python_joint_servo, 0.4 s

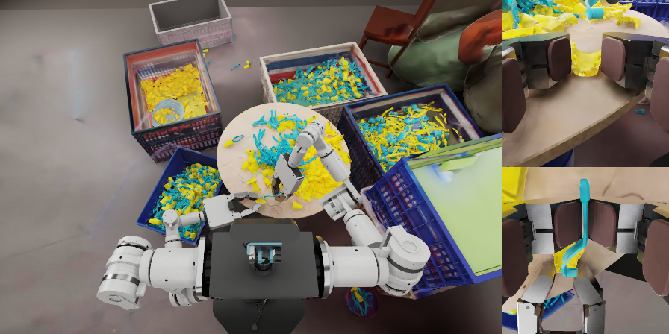R joints 153 -99 53 66 -131 118 118, 399 -95 46, -15 18 -97, -92 -38 7, 13. L joints -70 -110 86 -114 -63 83 86, 385 0 20, 32 -93 -16, -95 -32 0, 27. Camera -102 27 1354, 46 1 -89, 0 -100 -1
right.servo_j([2.670, -1.726, 0.925, 1.146, -2.290, 2.058, 2.060])
right.gripper.move(0.013)
left.servo_j([-1.216, -1.916, 1.497, -1.988, -1.106, 1.453, 1.505])
left.gripper.move(0.027)

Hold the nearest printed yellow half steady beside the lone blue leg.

right.servo_j([2.618, -1.698, 0.951, 1.160, -2.275, 2.027, 2.039])
left.servo_j([-1.196, -1.857, 1.550, -1.989, -1.142, 1.388, 1.489])
